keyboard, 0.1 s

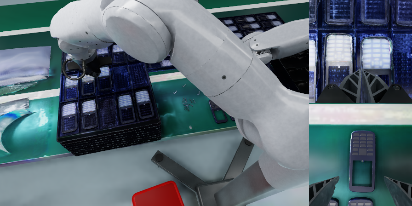R 319 705 583, -4 97 25, 99 0 17, 65. L -220 573 500, -6 97 25, 98 1 20, 1. Camera 762, -1 83 56, 100 1 0

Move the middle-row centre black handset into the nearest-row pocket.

R> z2 L> d3 r1 s15 x1
